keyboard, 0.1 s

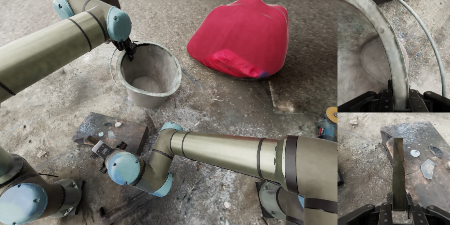R -257 651 105, -47 84 26, 54 4 84, 24. L -194 512 541, 7 100 -3, -87 7 50, 18. Camera 765, -1 90 43, 100 1 0

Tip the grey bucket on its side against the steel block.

R> a2 s3 x24 L> d3 r13 s3 i3 e3 j1 x18
